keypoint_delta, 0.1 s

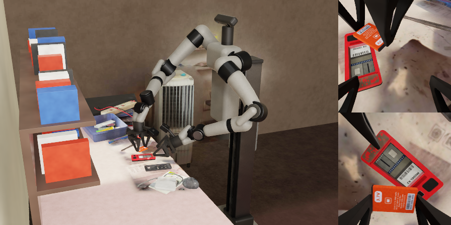R -134 784 1659, 8 99 -7, -64 0 -77, 52. L -59 806 1677, -88 47 12, 14 2 99, 89. Camera 830, 0 34 94, 100 0 0

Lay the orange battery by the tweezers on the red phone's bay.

R509500491490501493509501507 L504506500502504496503507505
